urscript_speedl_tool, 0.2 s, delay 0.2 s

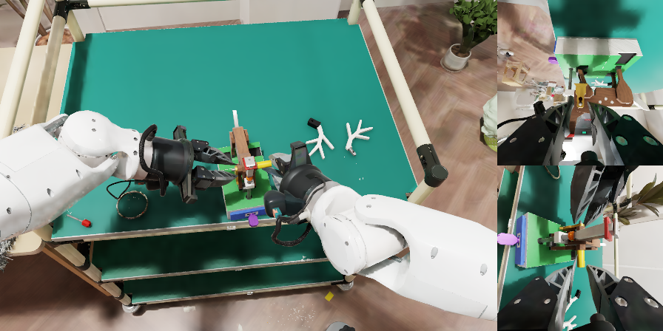R 45 621 370, -42 53 74, -10 -83 54, 24. L -30 614 359, 83 52 18, -22 1 98, 25. Camera 746, 1 86 51, 100 -1 0

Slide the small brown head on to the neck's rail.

speedl(in_tool([0.002, -0.002, 0.001, 0.00, 0.00, 0.00]), a=5) # right
rq_move(184) # right
speedl(in_tool([0.029, 0.047, -0.085, -0.55, 0.11, -0.44]), a=5) # left
rq_move(153) # left
